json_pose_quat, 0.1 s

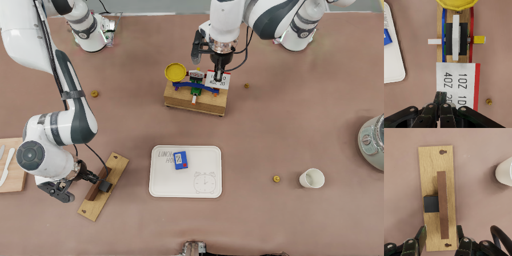R 722 -383 142, -1 0 -100, -43 -90 1, 43. L 379 101 264, 10 0 -99, -98 15 -10, 0. Camera 852 20 1050, -33 -2 -94, -1 100 -2
{"right": {"position": [0.722, -0.383, 0.142], "rotation": [0.003, 0.976, -0.218, -0.006], "gripper": 0.043}, "left": {"position": [0.379, 0.101, 0.264], "rotation": [0.040, -0.651, 0.758, -0.033], "gripper": 0.000}}

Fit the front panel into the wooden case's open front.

{"right": {"position": [0.739, -0.389, 0.096], "rotation": [0.001, 0.978, -0.210, -0.002], "gripper": 0.044}, "left": {"rotation": [0.040, -0.651, 0.757, -0.033]}}
